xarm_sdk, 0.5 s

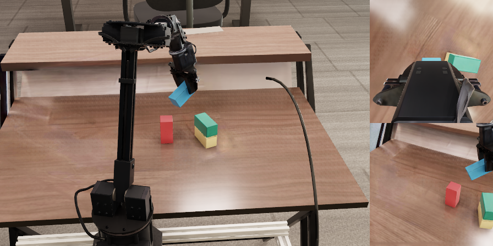R 386 -117 106, -1 -25 -97, -79 -59 16, 27. Camera -522 -89 607, 83 -2 -55, -3 -100 0
arm.set_servo_cartesian([386.0, -117.4, 105.9, 170.4, -11.1, -51.0])
arm.set_gripper_position(454)

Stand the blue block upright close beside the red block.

arm.set_servo_cartesian([360.2, -63.1, 121.9, 168.0, -24.4, -54.0])
arm.set_gripper_position(0)
